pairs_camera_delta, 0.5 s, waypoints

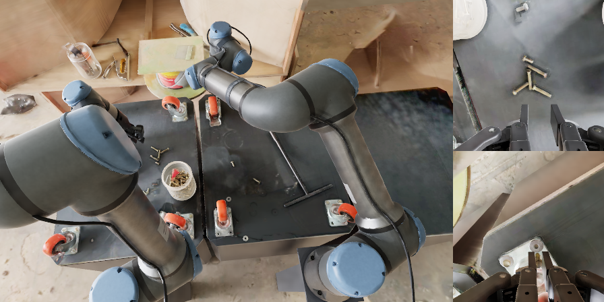R -38 -243 1251, -6 55 84, 90 38 -19, 9. L -321 -42 1064, 29 39 88, -95 0 31, 25. Camera 1074, -2 -43 -90

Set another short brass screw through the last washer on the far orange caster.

R: grip=-9 | L: position x=-21 y=+45 z=-10 rotation rx=+6.4 ry=+7.5 rz=+32.2 grip=+1
